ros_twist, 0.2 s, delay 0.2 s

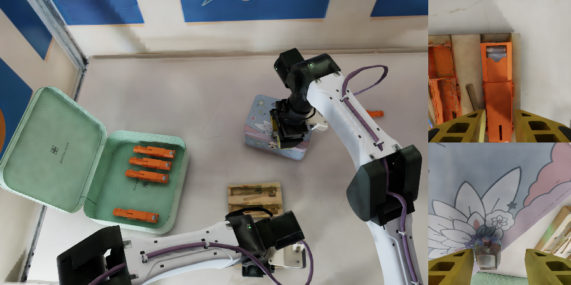R 418 -65 94, -8 26 -96, -97 -25 2, 39. L 125 -23 37, 0 -18 -98, -100 -1 0, 21. Camera 11 7 856, 45 11 -89, 5 -99 -10

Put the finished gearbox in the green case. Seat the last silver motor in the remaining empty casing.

right_twist: {linear: {x: 0.000, y: -0.002, z: -0.015}, angular: {x: 0.00, y: 0.00, z: 0.00}}
right_gripper: {position: 0.039}
left_twist: {linear: {x: -0.002, y: 0.002, z: 0.015}, angular: {x: 0.02, y: 0.01, z: 0.00}}
left_gripper: {position: 0.006}
